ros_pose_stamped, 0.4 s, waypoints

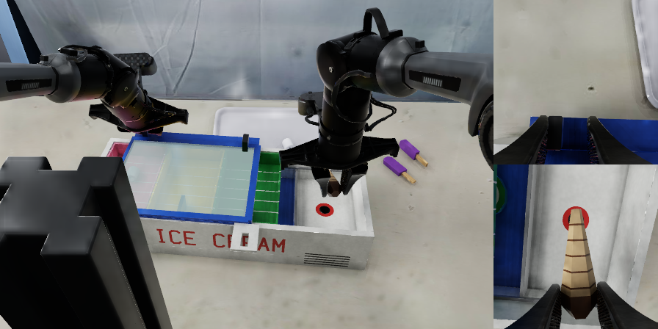R 323 -165 127, 10 -6 -99, 11 -99 7, 25. L 485 150 108, 57 -2 -82, -5 -100 -1, 28. Camera -157 -48 592, 75 2 -66, 3 -100 0
right_pose: {position: {x: 0.3228, y: -0.1654, z: 0.1269}, orientation: {x: 0.997, y: 0.057, z: 0.047, w: 0.033}}
right_gripper: {position: 0.0253}
left_pose: {position: {x: 0.4854, y: 0.1498, z: 0.1080}, orientation: {x: 0.955, y: -0.028, z: 0.297, w: 0.003}}
left_gripper: {position: 0.0278}

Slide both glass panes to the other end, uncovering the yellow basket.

right_gripper: {position: 0.0000}
left_pose: {position: {x: 0.4789, y: 0.0731, z: 0.1090}, orientation: {x: 0.954, y: -0.032, z: 0.298, w: 0.015}}
left_gripper: {position: 0.0284}
